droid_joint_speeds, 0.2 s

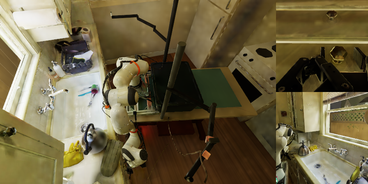R joints 73 69 14 -88 -76 141 133, 88 630 27, 42 9 -90, -21 98 0, 55. Camera -10 757 1273, -3 -58 -81, -100 4 0

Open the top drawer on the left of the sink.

[0.00, 0.00, 0.00, 0.00, 0.01, 0.02, -0.03, 0.83]
